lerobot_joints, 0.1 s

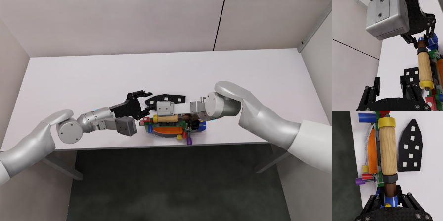R joints 92 37 -99 -94 32 45 40, 501 -76 145, 31 27 -91, 94 2 33, 21. L joints -89 56 111 -96 -30 -17 -3, 523 54 225, 50 -82 -27, -66 -16 -73, 39. Camera 147 -7 867, 47 1 -88, 0 -100 -1
{"right_j1.pos": 92.0, "right_j2.pos": 36.9, "right_j3.pos": -98.7, "right_j4.pos": -94.2, "right_j5.pos": 32.1, "right_j6.pos": 44.7, "right_j7.pos": 40.3, "right_grip.pos": 29, "left_j1.pos": -89.1, "left_j2.pos": 55.8, "left_j3.pos": 111.4, "left_j4.pos": -96.2, "left_j5.pos": -30.5, "left_j6.pos": -17.1, "left_j7.pos": -3.2, "left_grip.pos": 54}

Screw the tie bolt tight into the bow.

{"right_j1.pos": 94.8, "right_j2.pos": 30.8, "right_j3.pos": -100.8, "right_j4.pos": -81.2, "right_j5.pos": 34.2, "right_j6.pos": 40.4, "right_j7.pos": 53.8, "right_grip.pos": 0, "left_j1.pos": -89.1, "left_j2.pos": 55.8, "left_j3.pos": 111.4, "left_j4.pos": -96.2, "left_j5.pos": -30.5, "left_j6.pos": -17.1, "left_j7.pos": -3.2, "left_grip.pos": 56}
